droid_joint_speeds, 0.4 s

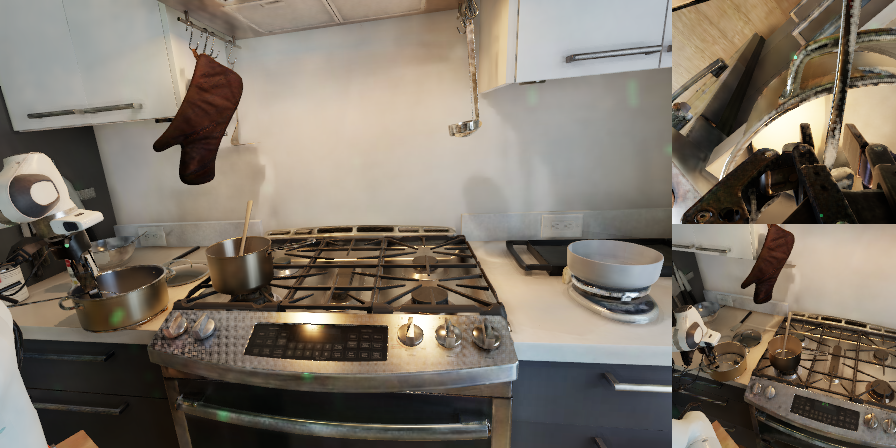R joints -10 -27 71 -140 20 132 60, 251 405 85, 15 -5 -99, 25 97 -1, 28. Camera 4 -569 429, 75 61 -26, 62 -78 -8

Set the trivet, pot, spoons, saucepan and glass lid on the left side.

[0.24, -0.12, -0.35, 0.14, -0.05, -0.31, -0.05, 0.64]
